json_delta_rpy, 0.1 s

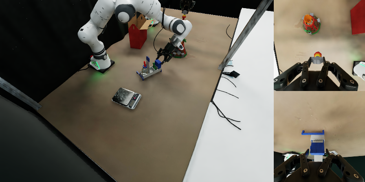R 495 -316 107, -32 -62 -71, 89 -46 0, 70. L 469 267 299, 0 0 -100, -100 -1 0, 49. Camera 811 -1087 771, -37 48 -80, 84 54 -6

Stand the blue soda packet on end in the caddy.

{"right": {"position": {"x": 1.9, "y": 5.4, "z": 9.7}, "rotation": {"roll": 1.0, "pitch": 0.2, "yaw": 1.7}, "grip": 0.33}, "left": {"grip": 0.09}}
